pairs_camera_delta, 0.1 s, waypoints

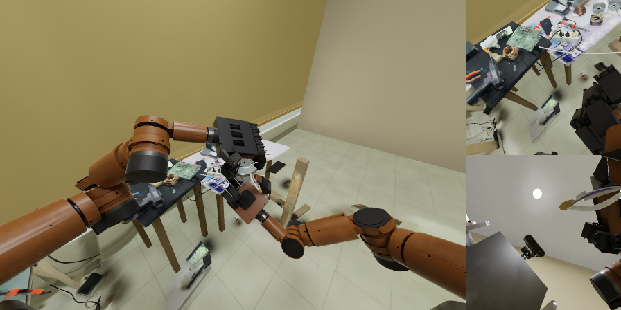R 45 79 545, 0 -60 -80, 99 13 -10, 61, tips -92 -67 155, -123 -146 148, -86 -151 149, -37 -90 42, -19 -109 35. L 28 51 547, -20 70 69, 64 -44 63, 58, tips -91 68 154, -120 145 149, -86 152 150, -36 90 44, -18 109 35. Base. Camera 657, 0 -85 -53

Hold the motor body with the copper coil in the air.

R: position x=+0 y=+1 z=+0 rotation rx=+0.6 ry=+0.1 rz=-0.3 grip=-2 thumb thumb_x=+0 thumb_y=-1 thumb_z=-1 middle middle_x=+0 middle_y=+0 middle_z=+0 ring ring_x=+0 ring_y=+0 ring_z=+0 little little_x=+0 little_y=+0 little_z=-1 | L: position x=+0 y=+0 z=+0 rotation rx=+0.0 ry=-0.1 rz=+0.0 grip=+3 thumb thumb_x=-1 thumb_y=+1 thumb_z=+0 index index_x=+0 index_y=+1 index_z=+2 middle middle_x=-2 middle_y=+3 middle_z=+1 ring ring_x=+0 ring_y=+0 ring_z=+0 little little_x=+0 little_y=+0 little_z=-1 | base forward=+0 left=+0 turn_left=+0.0
